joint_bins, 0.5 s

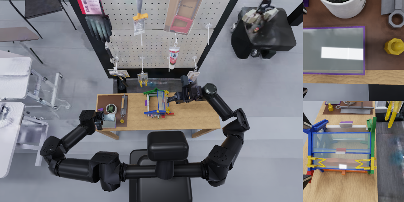R joints -49 -43 52 -87 -152 58 -63, 417 -105 266, -2 50 -87, 4 -87 -50, 75. L joints -30 77 -67 -107 -6 28 -52, 322 422 108, 1 -1 -100, -100 2 -1, 106. Camera 63 48 1354, 32 -1 -95, -3 -100 0

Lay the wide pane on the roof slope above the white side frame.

128 128 128 128 128 128 128 182 129 125 127 133 127 127 130 253
